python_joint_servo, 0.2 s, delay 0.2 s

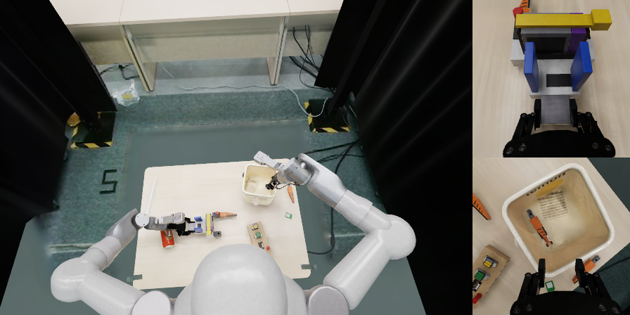R joints 94 51 -97 -97 82 66 8, 480 -169 220, 25 24 -94, 75 -66 4, 40. L joints -72 61 120 -79 -49 -23 -46, 351 212 27, 1 -77 -64, -100 -2 1, 36. Camera 48 -8 1299, 46 -1 -89, -6 -100 -2
right.servo_j([1.639, 0.885, -1.688, -1.690, 1.434, 1.151, 0.141])
right.gripper.move(0.040)
left.servo_j([-1.254, 1.068, 2.095, -1.375, -0.851, -0.402, -0.800])
left.gripper.move(0.036)

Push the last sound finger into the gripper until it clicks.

right.servo_j([1.601, 1.047, -1.657, -1.781, 1.917, 1.093, -0.428])
left.gripper.move(0.000)
